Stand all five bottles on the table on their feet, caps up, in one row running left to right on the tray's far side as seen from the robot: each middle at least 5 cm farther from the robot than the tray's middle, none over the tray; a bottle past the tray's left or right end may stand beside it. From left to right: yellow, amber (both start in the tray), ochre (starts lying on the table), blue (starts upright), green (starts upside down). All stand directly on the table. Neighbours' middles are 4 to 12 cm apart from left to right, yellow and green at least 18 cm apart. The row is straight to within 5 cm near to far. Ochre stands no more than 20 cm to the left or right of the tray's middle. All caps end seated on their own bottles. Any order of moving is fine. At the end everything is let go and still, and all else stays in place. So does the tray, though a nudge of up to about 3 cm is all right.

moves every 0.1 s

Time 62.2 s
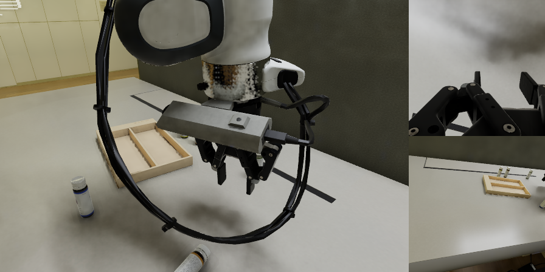C526 R512570337504600506416500554052e411443308

R475498459476504516500
R477499460476503516500
R479501462476503516500
R482503466478503516500
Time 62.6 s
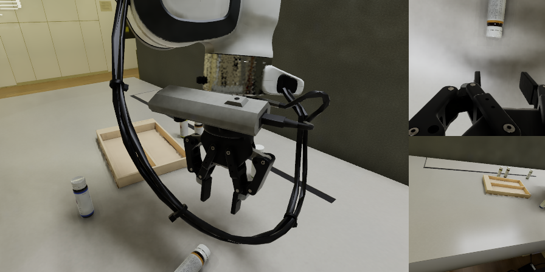C526 R504570325489598483417500555052e411445312

R489504476483503512500
R492503480484502511500
R492502482485502511500
R493500483485502511500
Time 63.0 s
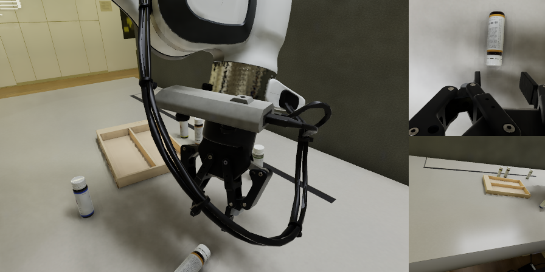C526 R500571319478592468418500557052e413451315

R495500488489502508500
R497500490489502508500
R496499491489502508500
R496498491488502509500
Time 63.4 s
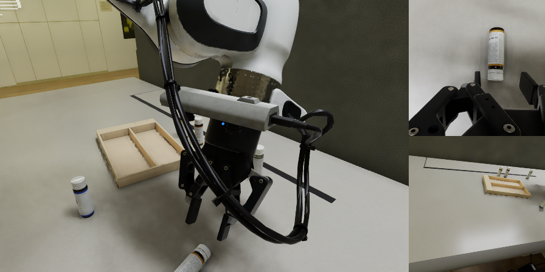C526 R499572315471586459418500558052e415458317

R496498492488502509500
R497499493488501508500
R497499494489501508500
R498499496492501506500
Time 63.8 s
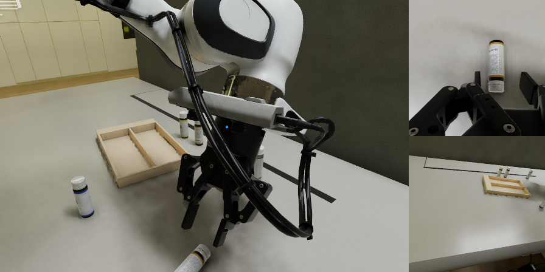C526 R497572313464579451419500558052e417466319

R500499499495501504500
R500498500497501502500
R500496500
R498495500
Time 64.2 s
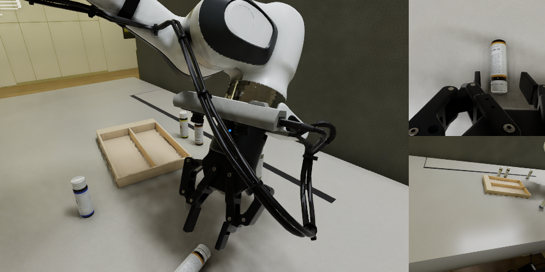C526 R498572312464578449419500558052e418471319

R497494500
R498496501
R498498501
hold
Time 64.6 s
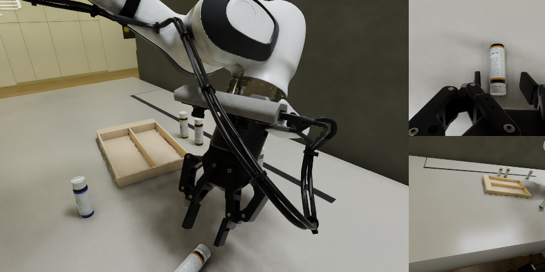C526 R497571312463576448419501559052e418471319

R499502501
R499502501
hold
hold
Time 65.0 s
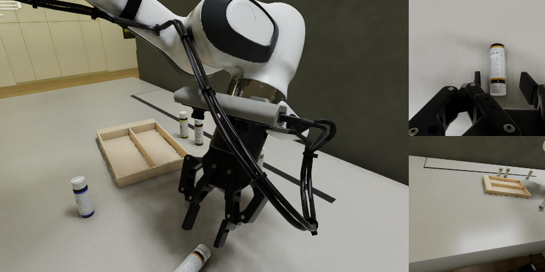C526 R497571312462576447419501559051e418472319

hold
hold
hold
hold
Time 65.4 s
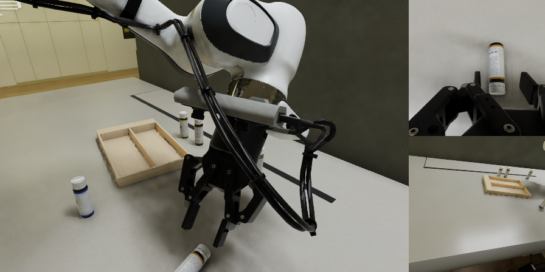C526 R497571313462577448419500559051e418472319

hold
R497504496
R494510493
R490518489
R487525485500501500500
R487525484
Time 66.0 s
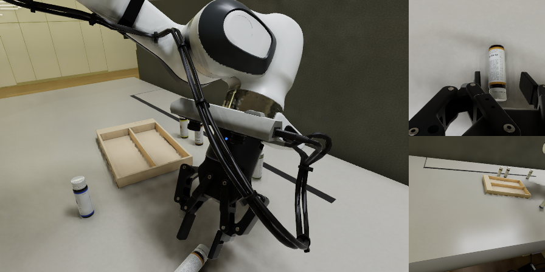C526 R495575311461576448419500559051e418472319

R488523485
R490518489
R492514492
R494508495
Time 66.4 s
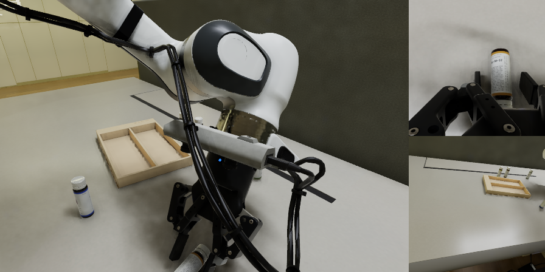C526 R493581307460575447420499559051e418472319

R496505497
R497502498
R497501499
R497501499
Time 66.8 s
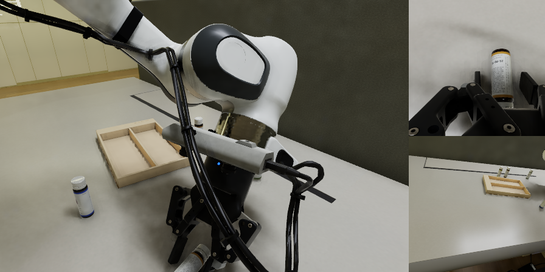C526 R493582306461575447420499559051e418472319

R497501499
R496500499501501499460
R495499499501501500460
R495500500501500500460
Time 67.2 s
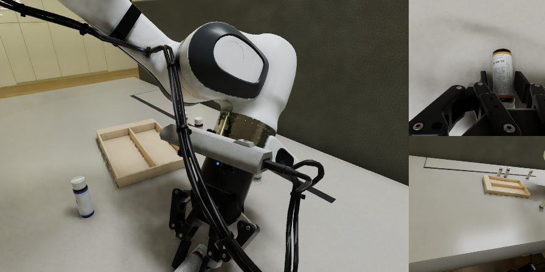C526 R493581306462576448420500560033e417470319

R496501500501500500461
R497501501500500500472
R499501500500500501476
R501501500500500500476
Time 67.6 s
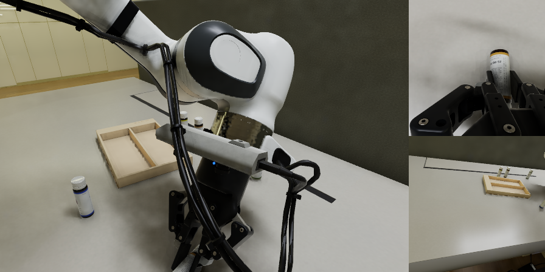C526 R491581306461577449420500560024e417468319

R501501499500499500476
hold
hold
hold
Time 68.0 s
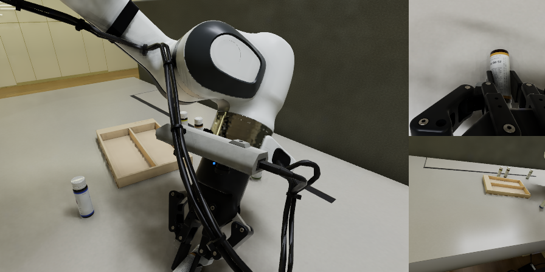C526 R491581306461577449420500560024e417468318

hold
R501495499
R501488499
R502473503503499498490
R502459507507499495490
R502459516513497491490
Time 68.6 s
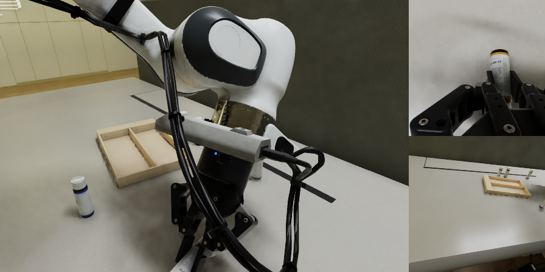C526 R494577307465580451420501559024e416463318

R500463523517496489490
R496475532520495488490
R494485538522495489490
R493493543523496489490
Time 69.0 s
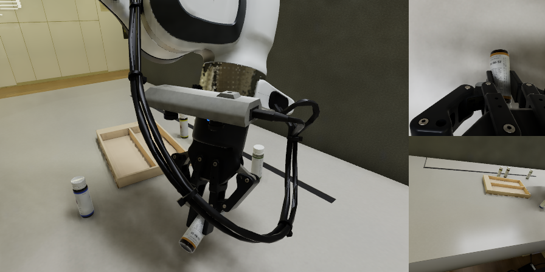C526 R497570318480592465417503556024e411447316

R495496545522496490490
R495496534517497493490
R497495534516497493490
R501495537517497493490
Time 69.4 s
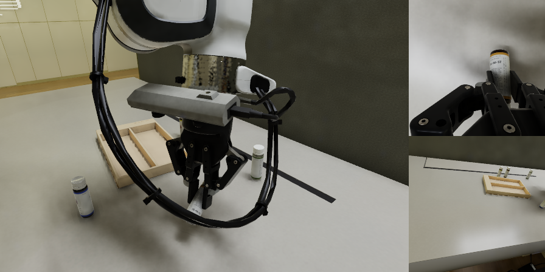C526 R497570331491598481415502553024e408440314

R502496536516497493490
R504496538516496493490
R505496539516496493490
R505496538516497493490
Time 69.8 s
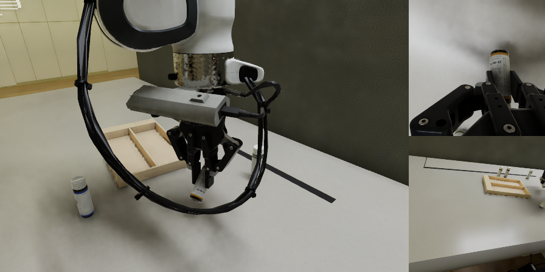C526 R498570344500600497414502550024e407438312

R506496539516497493490
R507496540517496493490
R507497537516496493490
R508498538516496493490
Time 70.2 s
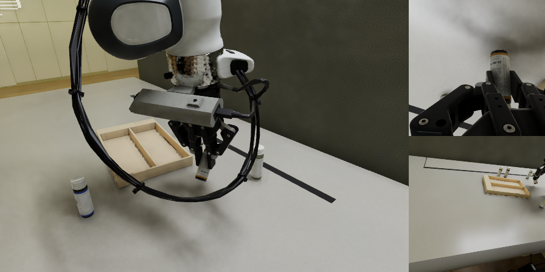C526 R500569358508599514412501547024e407438311

R509499539517497493490
R510501535515497493490
R511504536516497493490
R513506538518496492490
